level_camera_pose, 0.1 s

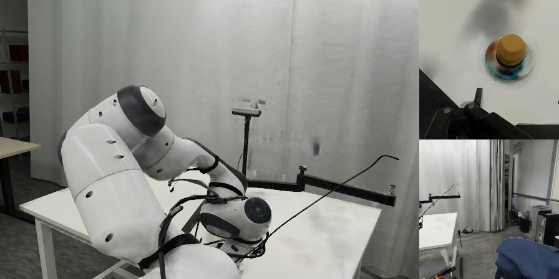R 86 648 995, -9 78 62, 99 1 13, 88. Camera 753, 0 25 97, 100 0 0
R522662499491578562599501513088

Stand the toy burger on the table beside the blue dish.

R522666505489575565599500517088
